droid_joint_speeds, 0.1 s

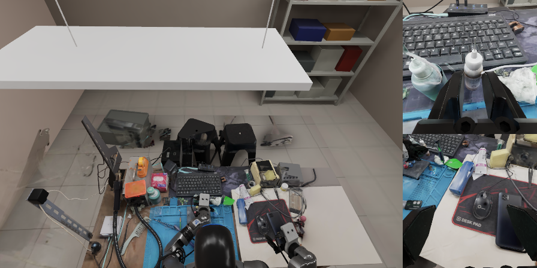R joints 13 -35 -70 -49 14 76 84, 161 -276 187, 75 32 -58, 36 -93 -5, 82. L joints -46 16 -43 12 -51 25 49, 388 7 46, 87 -11 -48, -13 -99 -1, 18. Camera -96 58 1098, 68 -4 -73, -4 -100 1

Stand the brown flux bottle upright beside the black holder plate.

[0.00, 0.00, 0.00, 0.00, 0.00, 0.00, 0.00, 0.00, 0.02, -0.02, -0.03, 0.19, 0.07, -0.14, -0.13, 1.00]
